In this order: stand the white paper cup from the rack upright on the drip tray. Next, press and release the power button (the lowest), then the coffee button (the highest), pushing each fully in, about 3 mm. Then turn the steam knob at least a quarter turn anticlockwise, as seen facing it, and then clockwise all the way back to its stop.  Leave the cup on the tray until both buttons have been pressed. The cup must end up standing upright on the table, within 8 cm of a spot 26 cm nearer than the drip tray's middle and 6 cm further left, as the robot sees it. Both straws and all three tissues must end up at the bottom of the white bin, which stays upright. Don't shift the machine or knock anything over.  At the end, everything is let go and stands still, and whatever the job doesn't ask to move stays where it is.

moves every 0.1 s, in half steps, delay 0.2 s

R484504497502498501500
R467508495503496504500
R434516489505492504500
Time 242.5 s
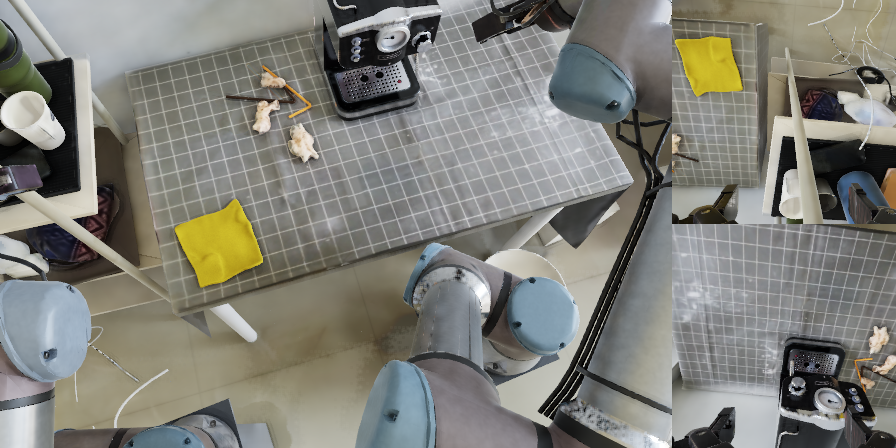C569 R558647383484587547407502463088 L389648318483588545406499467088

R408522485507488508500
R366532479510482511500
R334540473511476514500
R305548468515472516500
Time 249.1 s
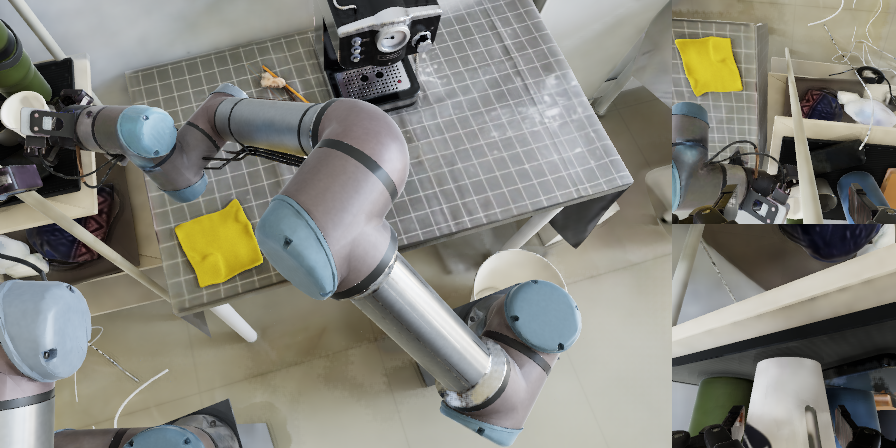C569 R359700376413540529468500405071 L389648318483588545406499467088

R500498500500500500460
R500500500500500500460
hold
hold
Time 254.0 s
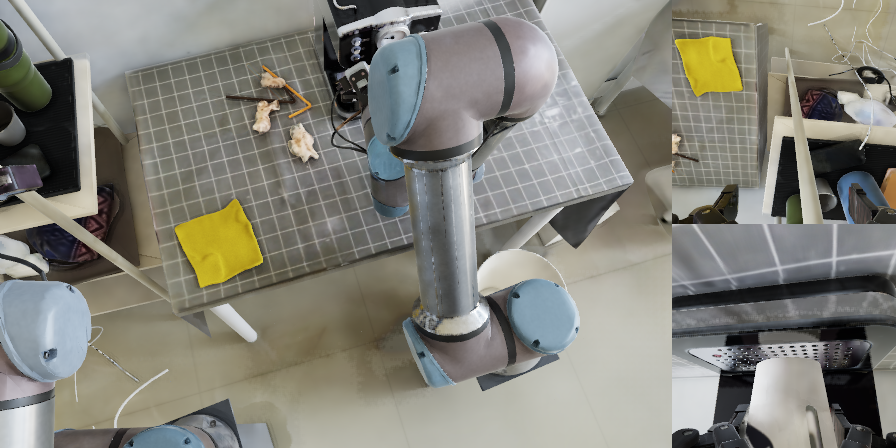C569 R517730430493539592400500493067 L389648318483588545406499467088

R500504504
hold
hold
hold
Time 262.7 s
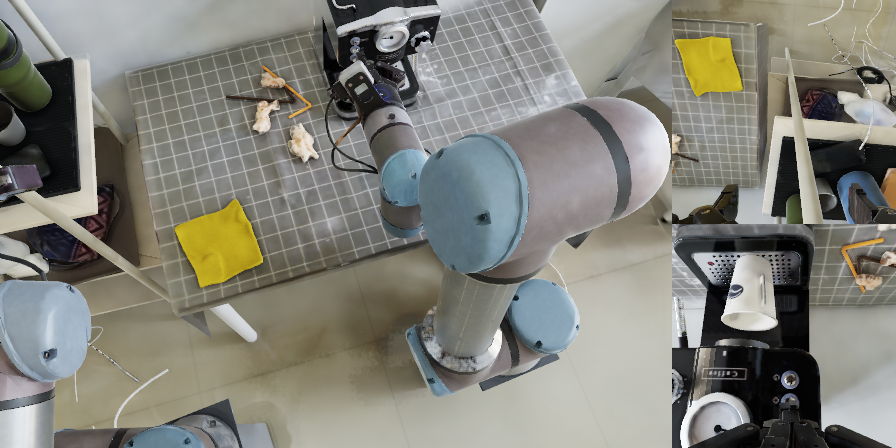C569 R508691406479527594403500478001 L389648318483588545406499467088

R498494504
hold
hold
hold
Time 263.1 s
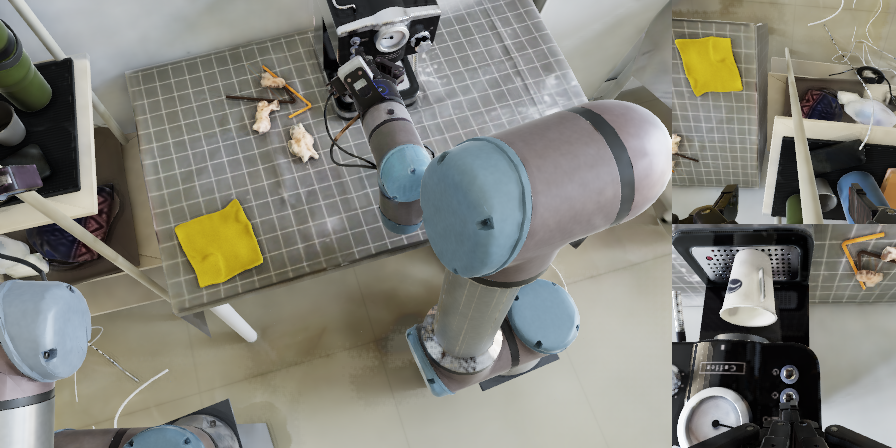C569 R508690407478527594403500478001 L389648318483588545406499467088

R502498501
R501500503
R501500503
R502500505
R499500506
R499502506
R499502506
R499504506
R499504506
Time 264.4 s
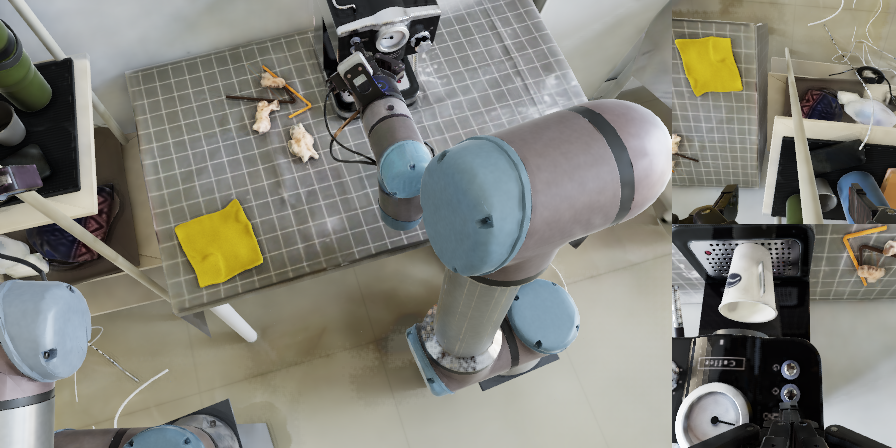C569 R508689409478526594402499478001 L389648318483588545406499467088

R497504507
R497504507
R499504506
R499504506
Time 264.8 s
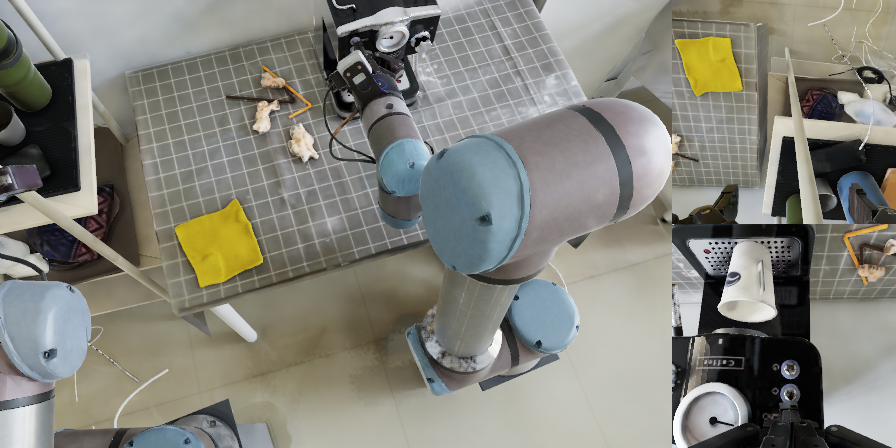C569 R508689409478526594402499478001 L389648318483588545406499467088

R499504506
R497504505
R497504507
R500500500
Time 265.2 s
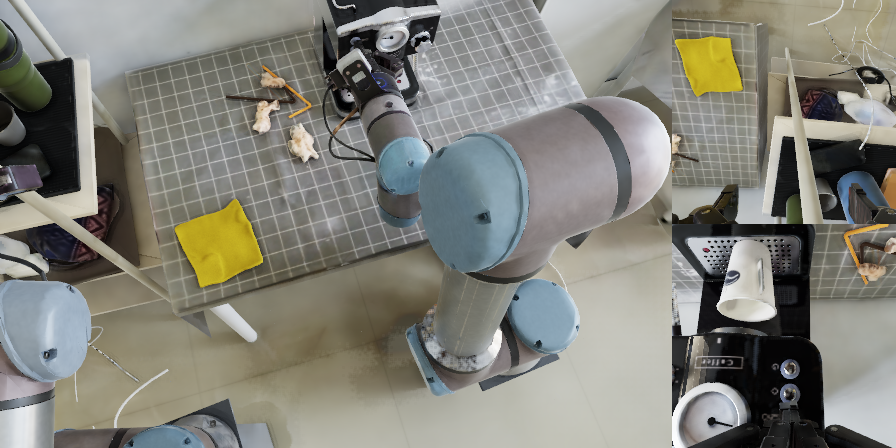C569 R507689410478526594402499478001 L389648318483588545406499467088

hold
R502500496
R503500495
R501500494
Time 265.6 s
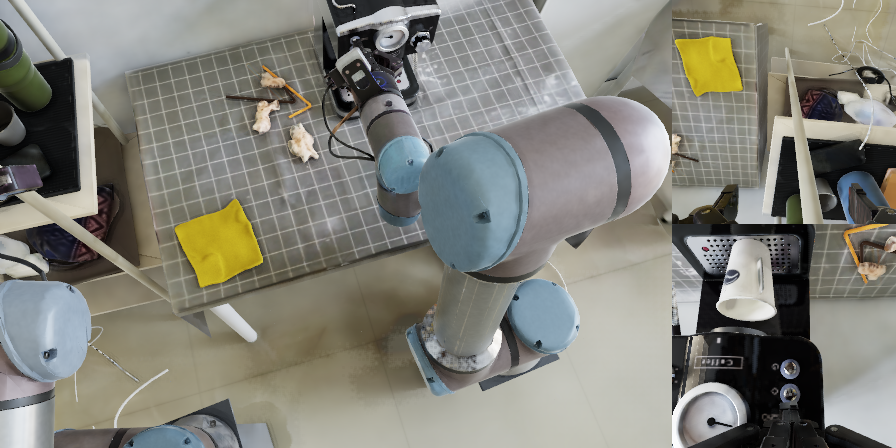C569 R507689410478526594403499478001 L389648318483588545406499467088

R502500492
R501502494
R501502494
R500502496
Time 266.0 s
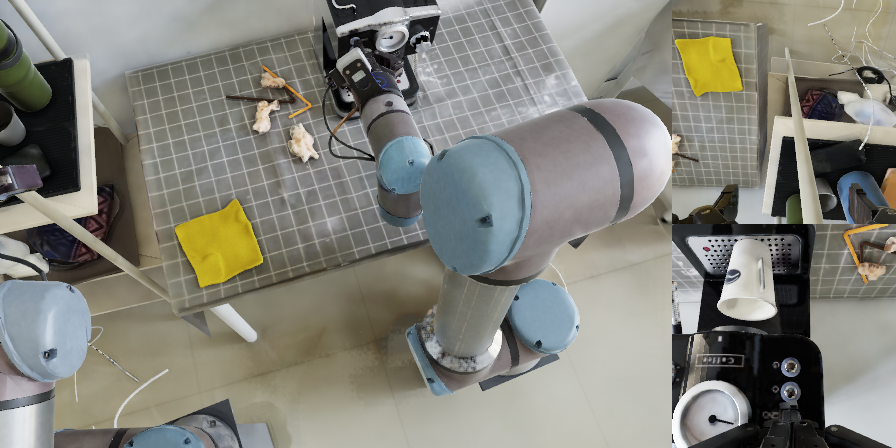C569 R507688410478526594402499478001 L389648318483588545406499467088

hold
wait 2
R503502484500500500540
R507502470500500500540
R521502446502500501540
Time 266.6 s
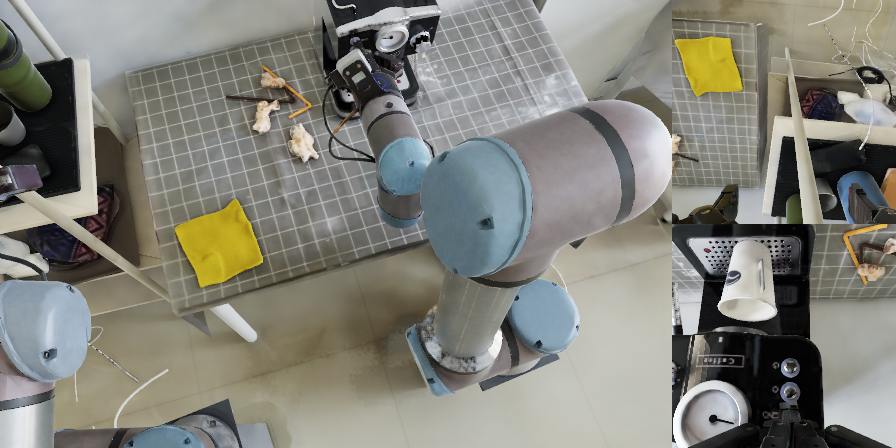C569 R507688409478527594402500478001 L389648318483588545406499467088

R531502424502500501540
R561510440508502502535
R586518463514504502521
R621530502522506504508
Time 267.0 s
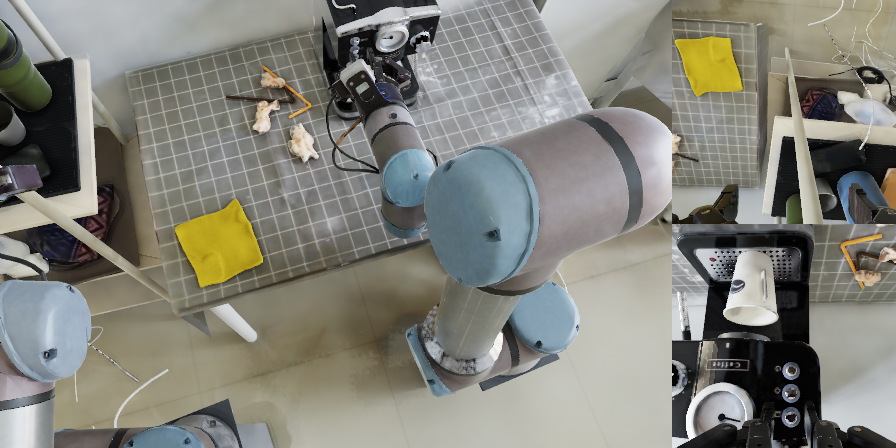C569 R509689404478526594402499478034 L389648318483588545406499467088

R648540532527506504508
R655542547529506505500
R652540552529506505500
R624532543523506502500
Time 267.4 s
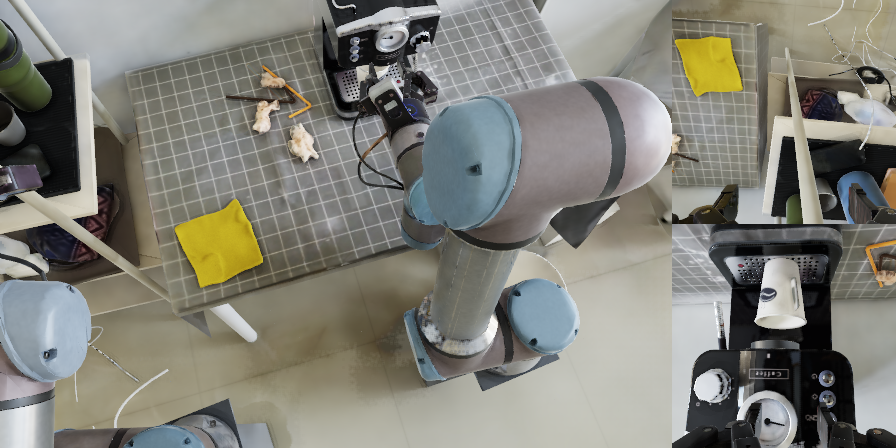C569 R522692403480518596402499480048 L389648318483588545406499467088

R597526533519504502500
R563518521511504501500
R539512512506502501500
R521506508
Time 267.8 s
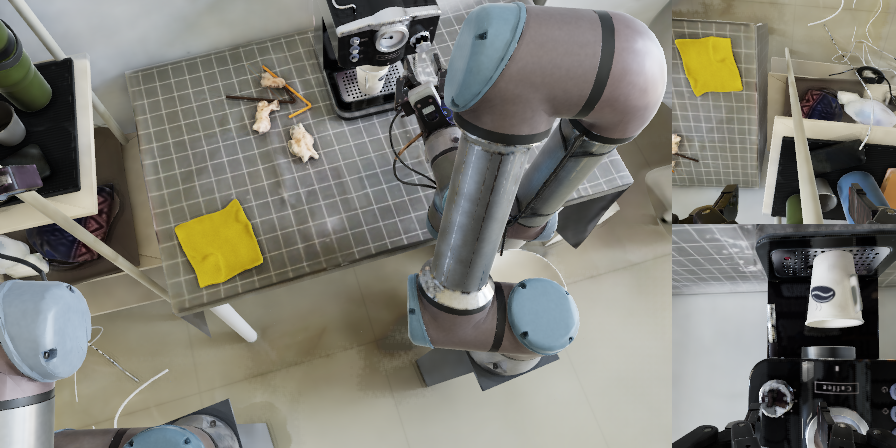C569 R538696408482507598402499482048 L389648318483588545406499467088

R509504504
R505502503
hold
hold
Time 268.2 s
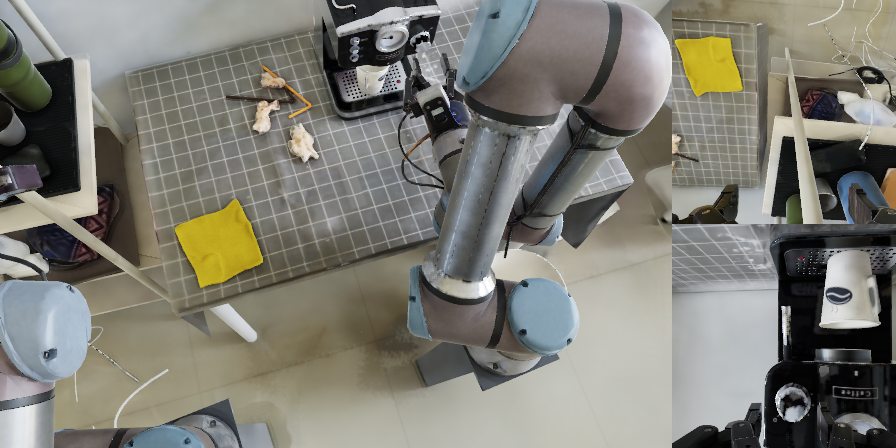C569 R541697409483506598402500483048 L389648318483588545406499467088

hold
hold
hold
hold
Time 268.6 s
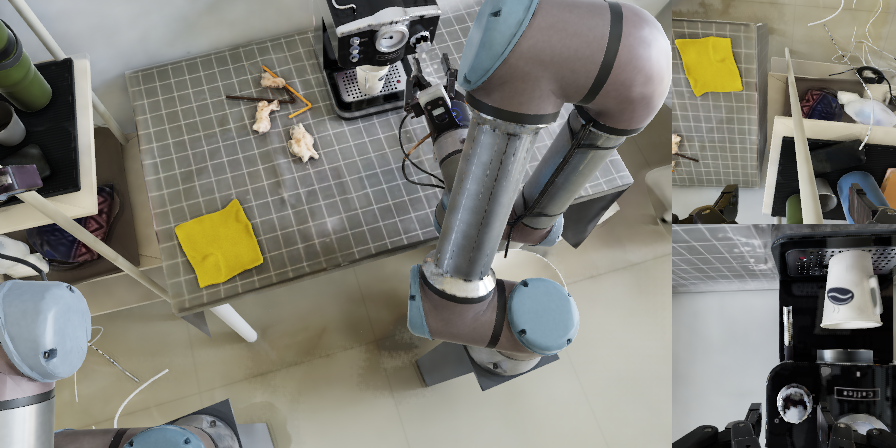C569 R542697409483505598402499483048 L389648318483588545406499467088

R495500511503496499500
R492500523504492500500
R487500536506488501500
R485500546508486502500
R484500548508486502500
R485500546508486502500
R488500534506490501500
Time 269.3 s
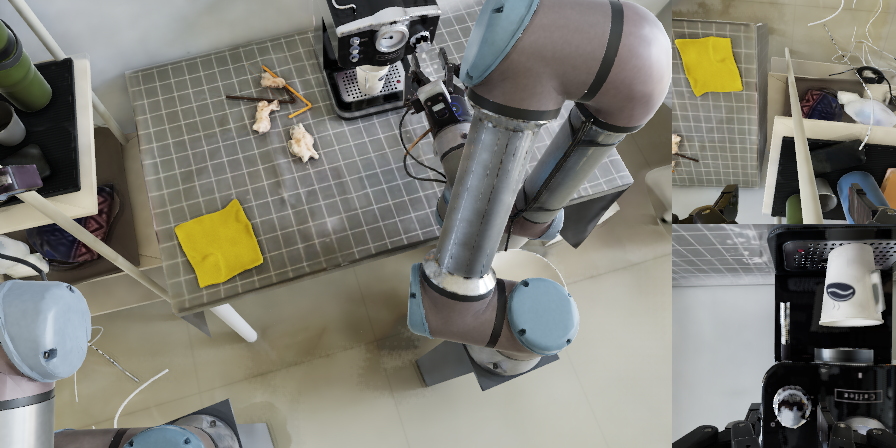C569 R540697413478503598402500478048 L389648318483588545406499467088

R492500521504494502500
R497500512
R497500505
hold
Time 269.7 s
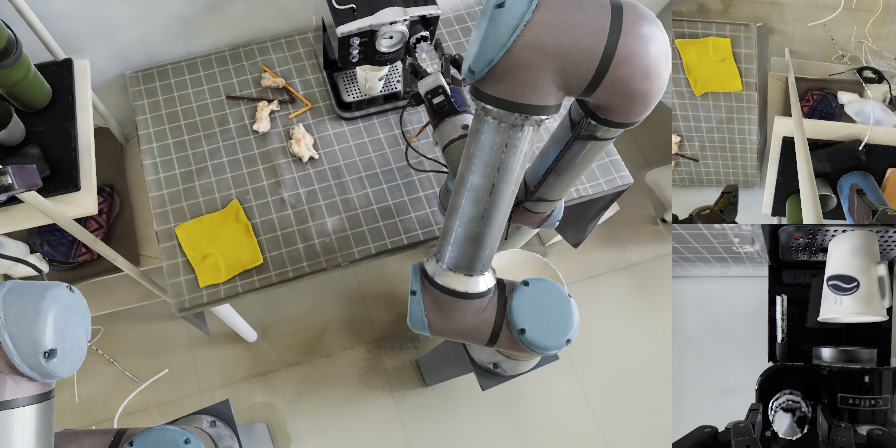C569 R539697417474500597403500474048 L389648318483588545406499467088

hold
hold
R500502500498500499460
R500502500498500499460
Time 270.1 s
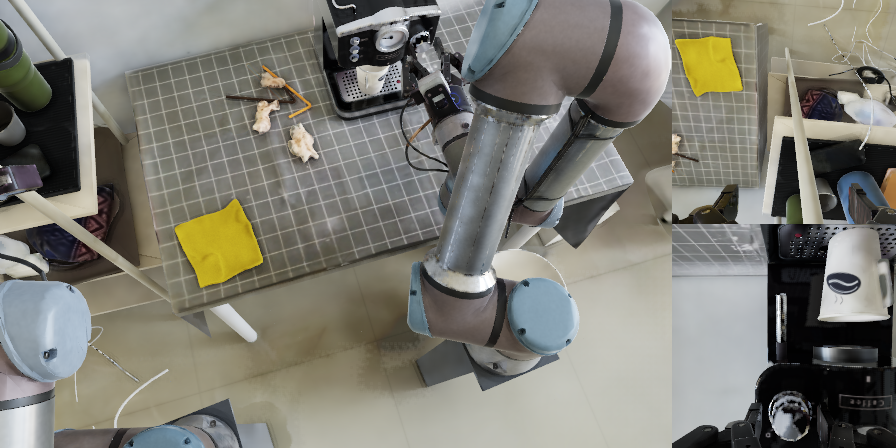C569 R539697418474500596404500474048 L389648318483588545406499467088

R500500500501500498460
hold
R501498498501500498464
R501498498500500500469
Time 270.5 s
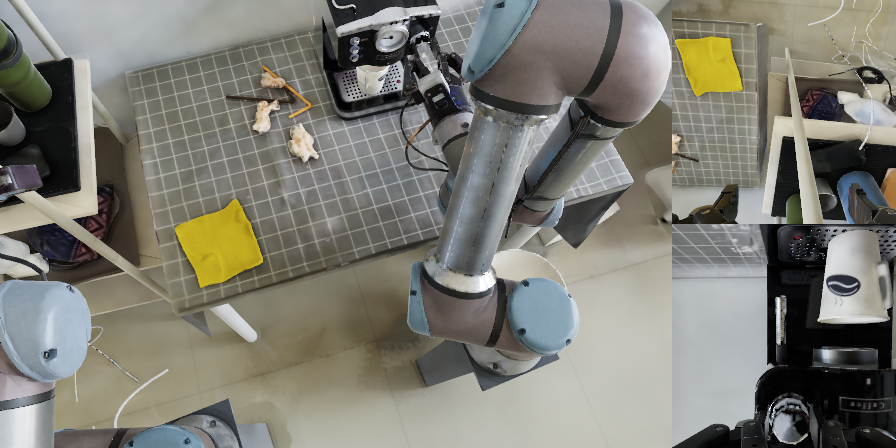C569 R539697418474500596404499474034 L389648318483588545406499467088

R501498498500500500469
R501498498500500500469
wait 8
R500498500503500493490
R500498500504500486490
R500498500509500471490
R500498500513500458490
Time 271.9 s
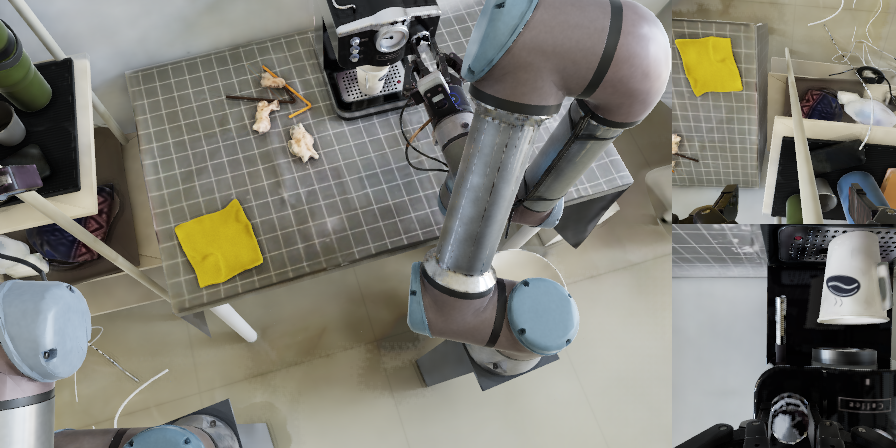C569 R539697418474501596404501474032 L389648318483588545406499467088

R500498500518500438490
R500498500522500420490
R500498500526500408490
R500498500527500400490
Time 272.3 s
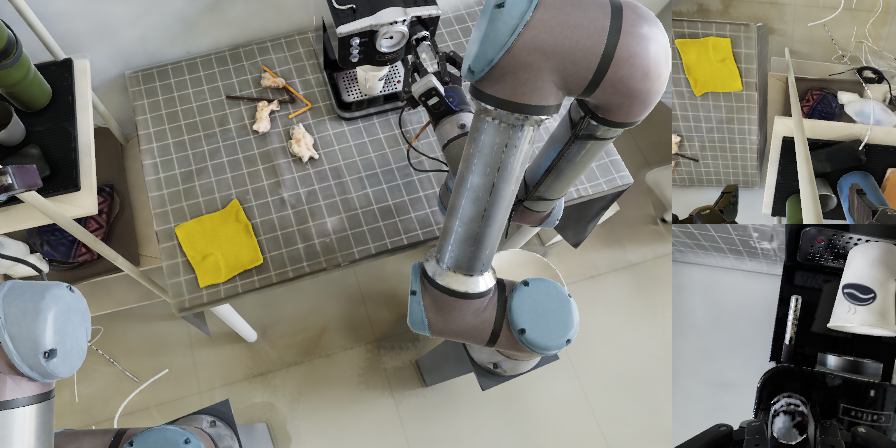C569 R539697418474501596405518474032 L389648318483588545406499467088

R500498500529498396490
R500498500530498395490
R500498500531498393490
R498498499529498392490
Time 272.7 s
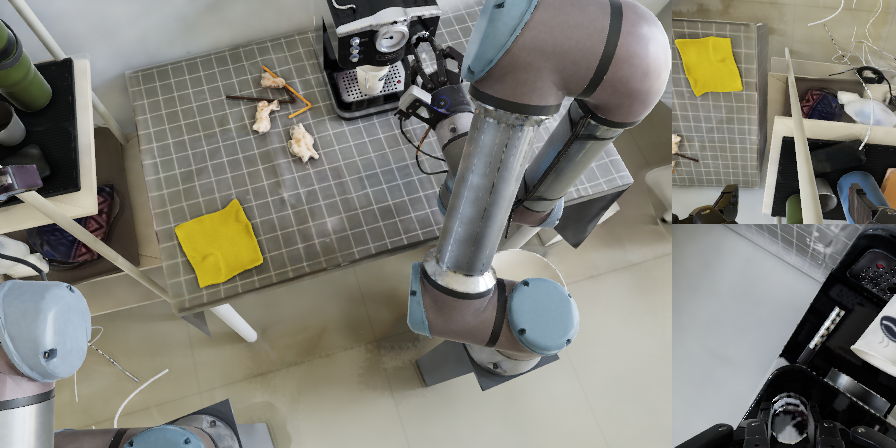C569 R539697418474501597418552477032 L389648318483588545406499467088

R498498499529500392490
R498500499529500392490
R498500499530500395490
R498500499529500396490
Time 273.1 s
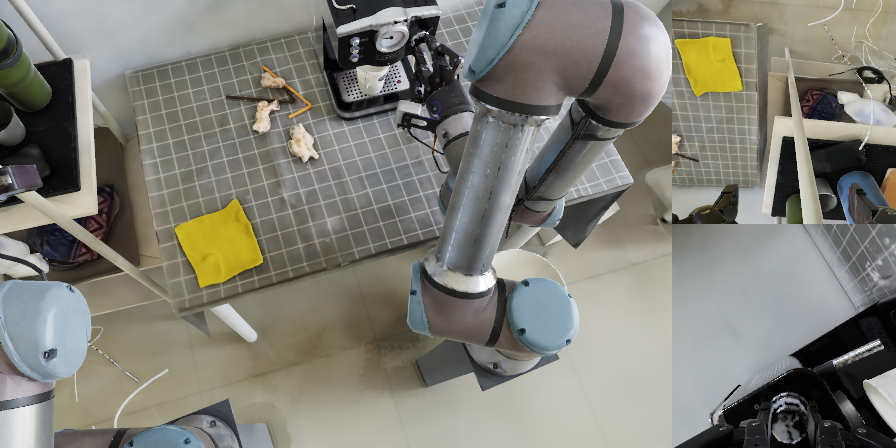C569 R539697418474501596454588487032 L389648318483588545406499467088

R498500499526498406490
R498500499523498418490
R498500499517498435490
R497500501512500451490
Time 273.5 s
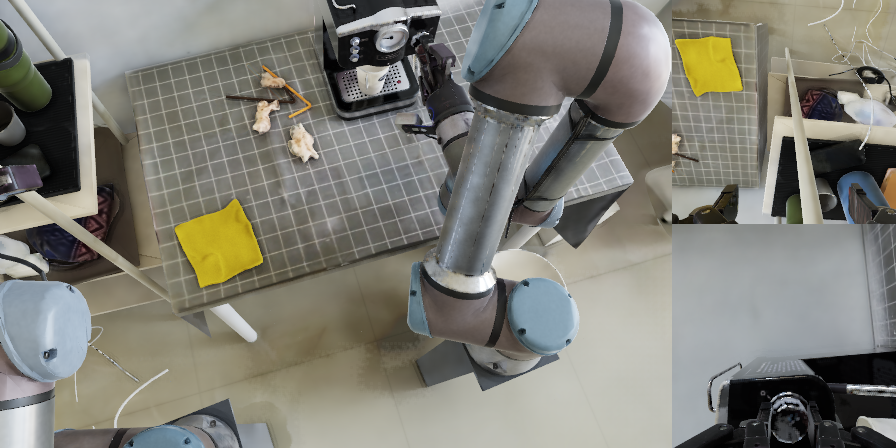C569 R539697418474501597496600498032 L389648318483588545406499467088

R497502501508500468490
R497502501505500480490
R497502501502500490490
hold
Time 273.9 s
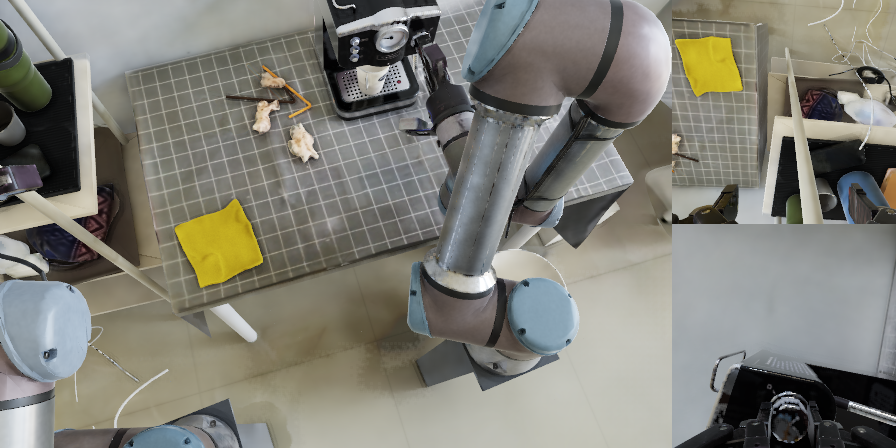C569 R539696418474500597519598505032 L389648318483588545406499467088

hold
hold
hold
R497502501498498508490
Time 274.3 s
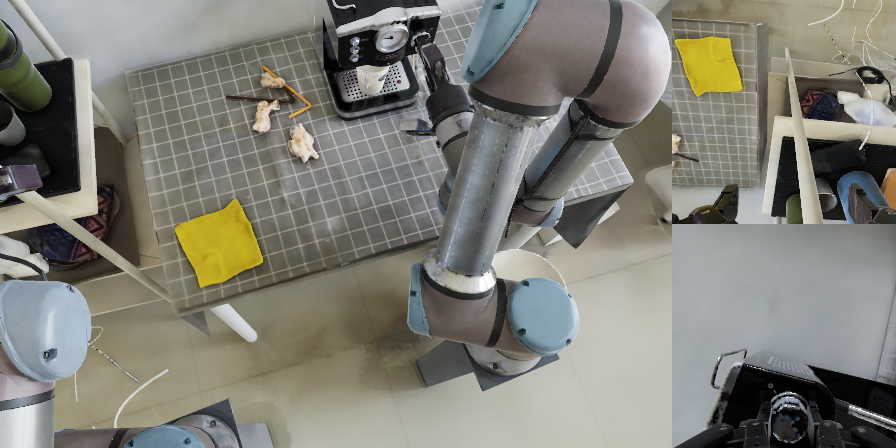C569 R539696418474500597522597505032 L389648318483588545406499467088

R497502501495498515490
R497502501492498532490
R497502501488498545490
R498502499483498565490
R498502499478498580490
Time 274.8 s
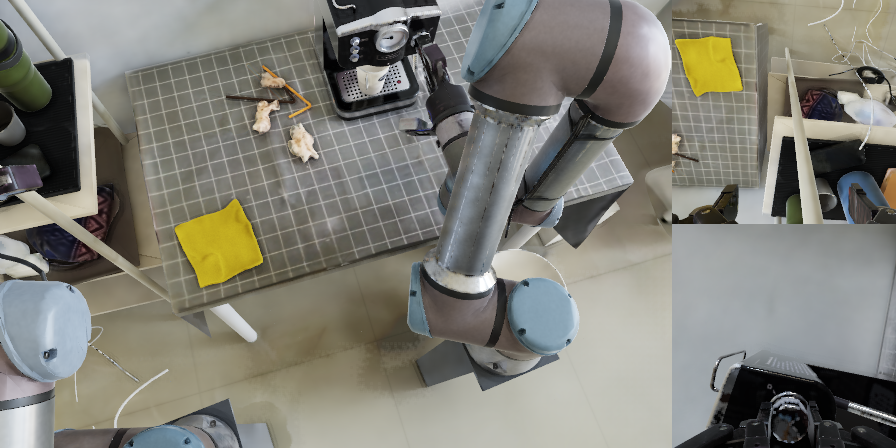C569 R539696418474500597516599504032 L389648318483588545406499467088

R498502499474498594490
R498502499472500602490
R497500501470500605490
R497500501471500608490
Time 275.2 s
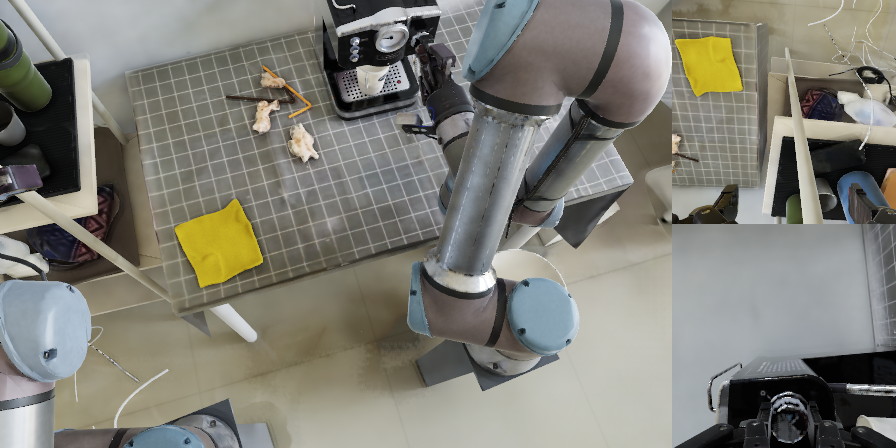C569 R539697418474500596491600497032 L389648318483588545406499467088

R497500501470500610490
R497500501470500610490
R498500499470500610490
R500500500470500610490
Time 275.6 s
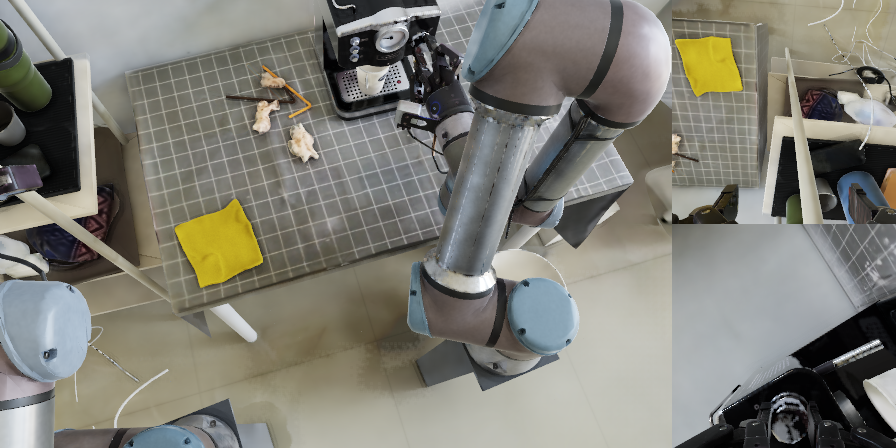C569 R539697418474501597444581484032 L389648318483588545406499467088

R500500500471498608490
R500500500472498606490
R500498500475498595490
R500498500479500583490
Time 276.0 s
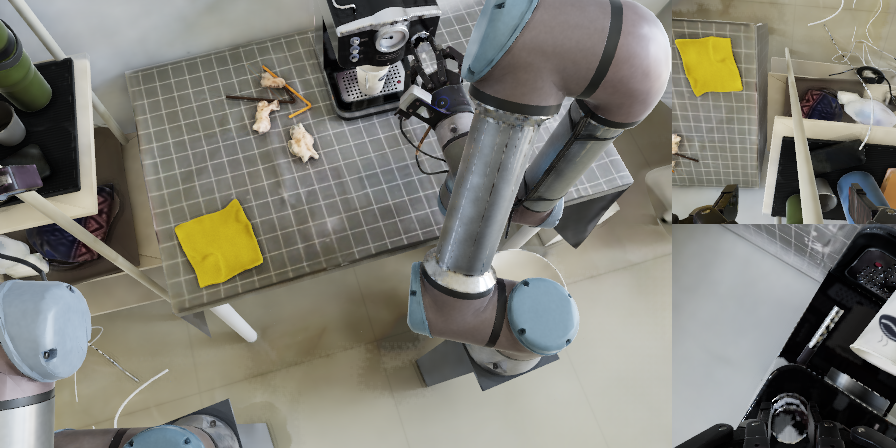C569 R539697418474501596414546476032 L389648318483588545406499467088

R500498500483500565490
R500498500487500551490
R500498500491500538490
R502498501493500528490
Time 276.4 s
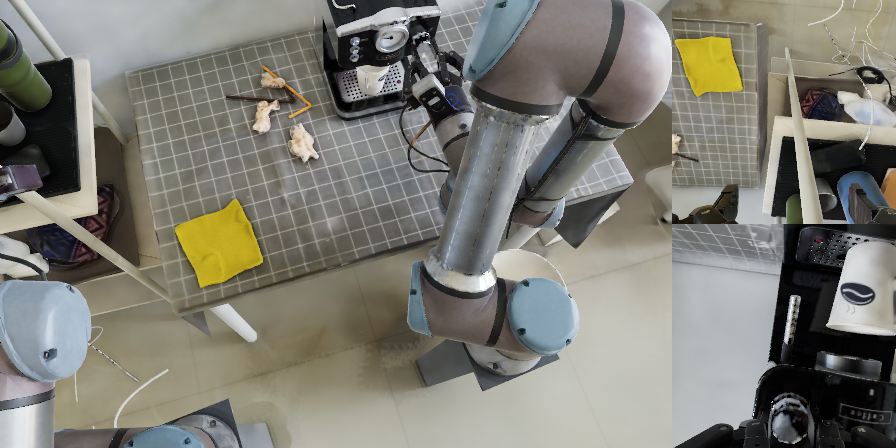C569 R539697418473501596404511473032 L389648318483588545406499467088

R502498501494500522490
R502498501495500520490
R500500500500500500490
R500500500500500500490
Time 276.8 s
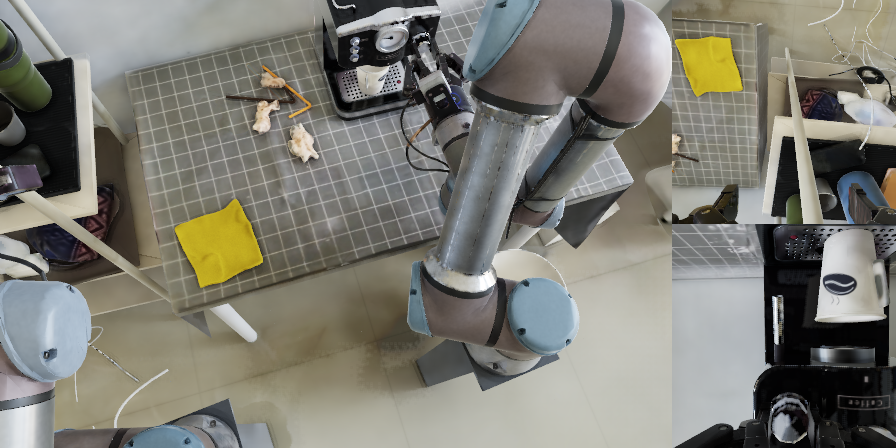C569 R539697418473500596404498473032 L389648318483588545406499467088

hold
hold
hold
hold
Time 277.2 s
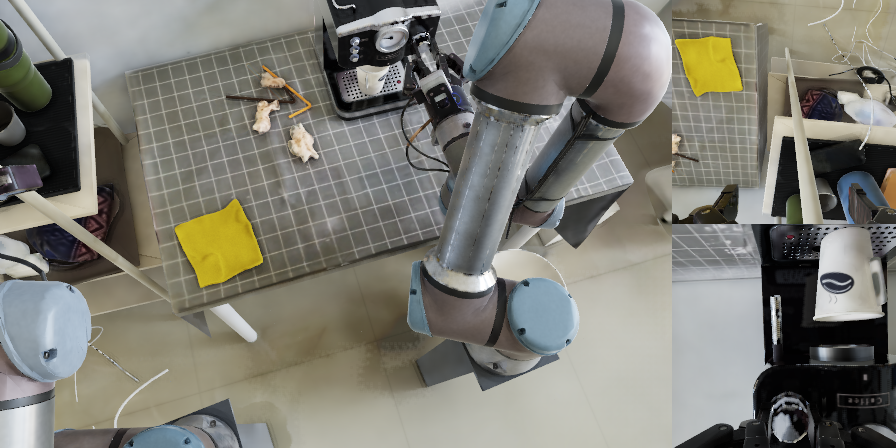C569 R539697418473500596404496473032 L389648318483588545406499467088

R500500500500500500519
R500500500500500500519
R502500496500502500519
R503500495498502499519
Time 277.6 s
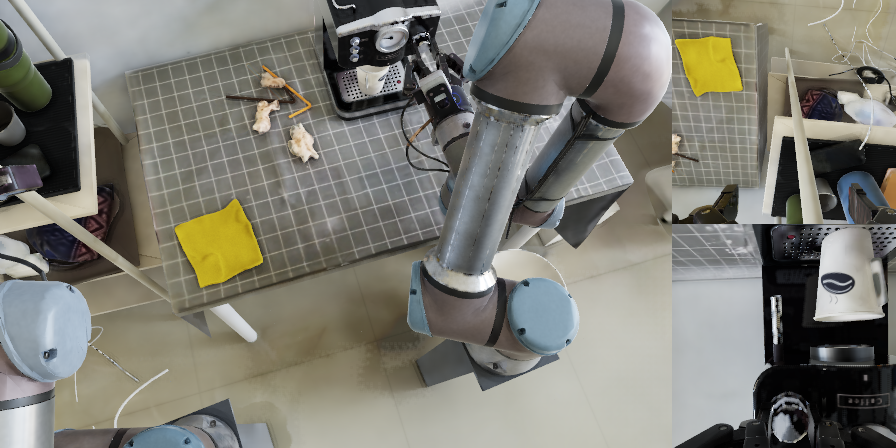C569 R539697418473500596404496473032 L389648318483588545406499467088

R507500475493508497516
R512502457490514493500
R504516444482520491500
R495530436476522489500
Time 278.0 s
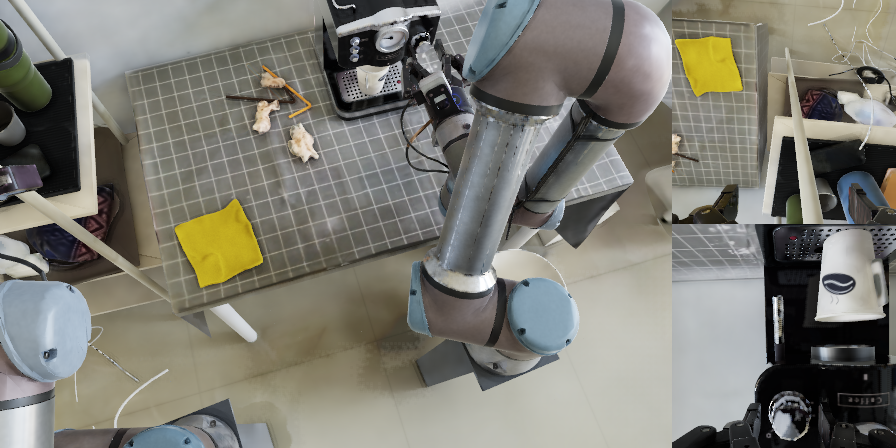C569 R539697417474501597403497474050 L389648318483588545406499467088

R467562444469522490500
R441588452465518490500
R417614461460518492500
R399630466457516493500
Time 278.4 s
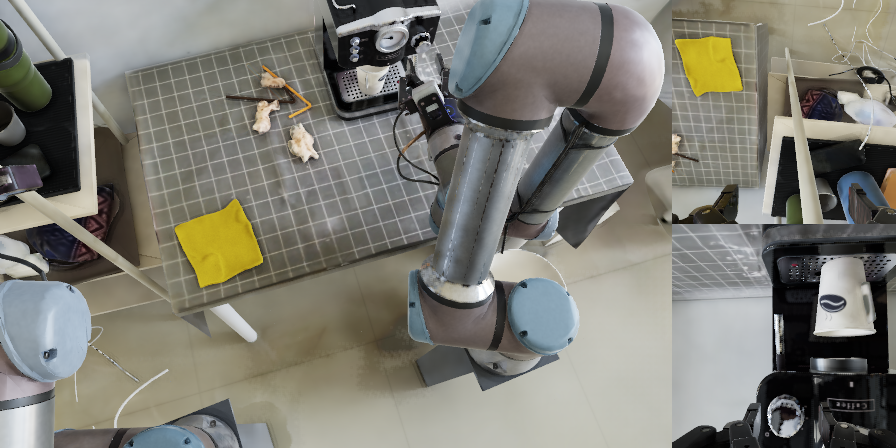C569 R538700410483511598401499483050 L389648318483588545406499467088

R399628470458514496500
R405620473461512495500
R423594479469510496500
R443572484478508496500
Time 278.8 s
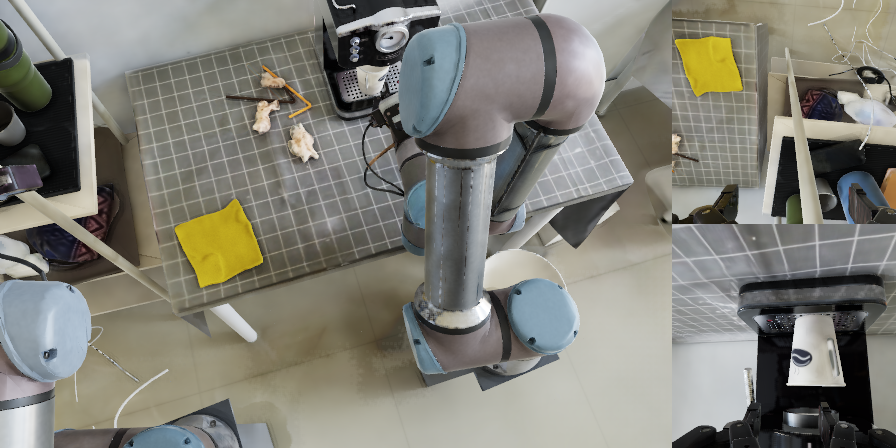C569 R528714406490528596401499490050 L389648318483588545406499467088

R462548491486506498500
R478530494492504498500
R488516497
R494510499
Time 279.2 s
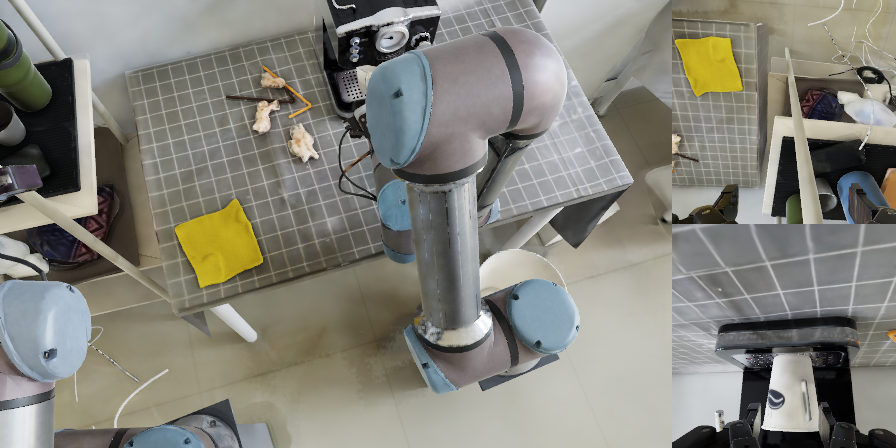C569 R521723404494538592400500493050 L389648318483588545406499467088

R496506500
R497504501
hold
hold
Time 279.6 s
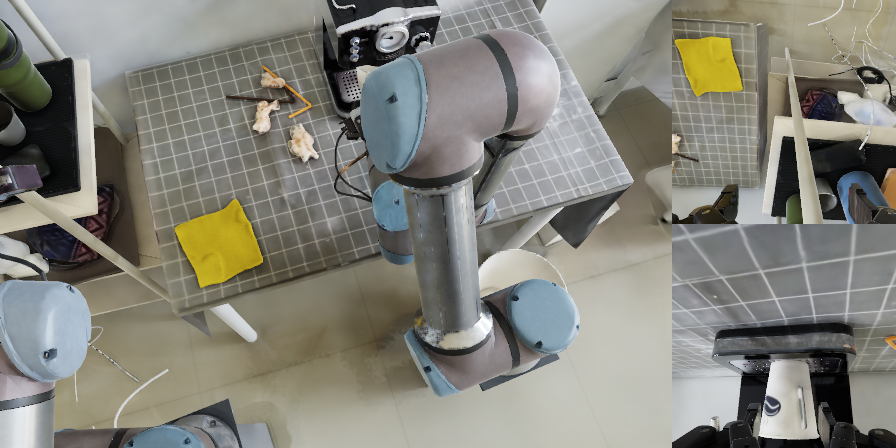C569 R519725404495539592400501494050 L389648318483588545406499467088

hold
hold
hold
R499504513500498500538
R500508524500498500538
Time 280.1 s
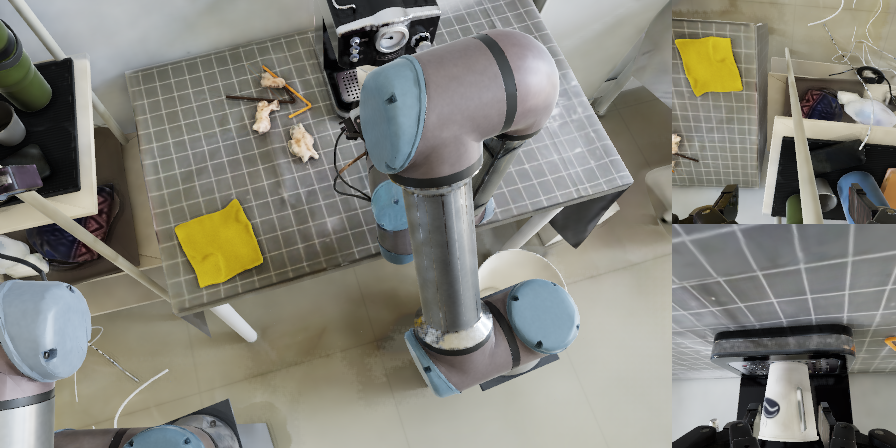C569 R519725404495539592400501494050 L389648318483588545406499467088

R498512541500500500538
R497516554500500500538
R497518563500500500525
R495520566500500500511
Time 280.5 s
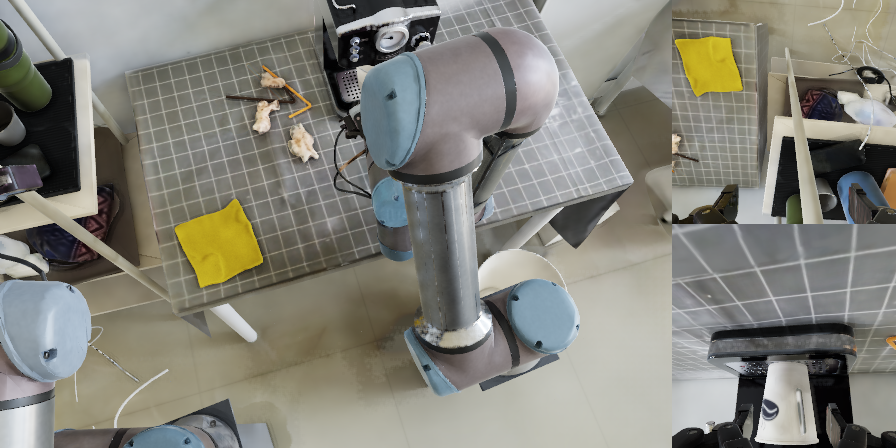C569 R519726406494539592400500494070 L389648318483588545406499467088

R496520569
R495518571
R497516572
R497514572
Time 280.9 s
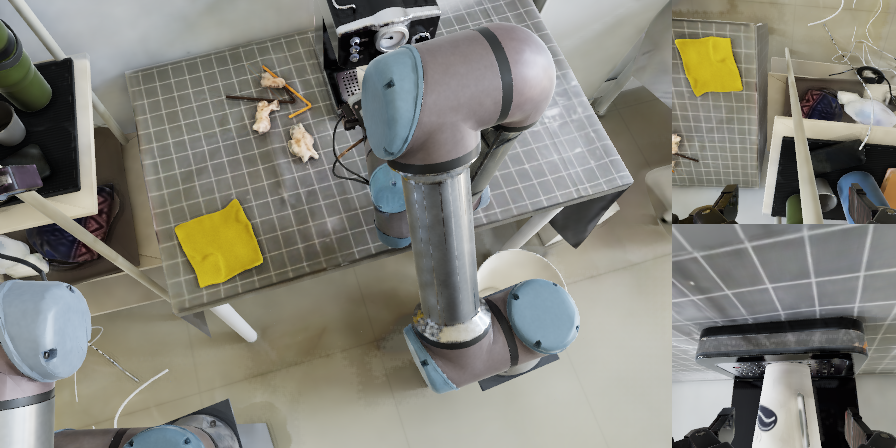C569 R518728414494539592400500494088 L389648318483588545406499467088

R497514572
R496512573
R497510567
R498508561
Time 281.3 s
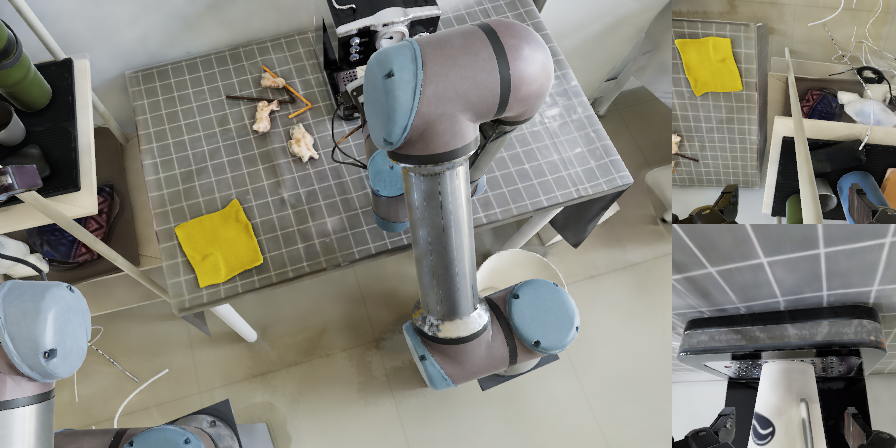C569 R517730422494539592400500494088 L389648318483588545406499467088

R499506544
R500504529
R501502516
R501502507
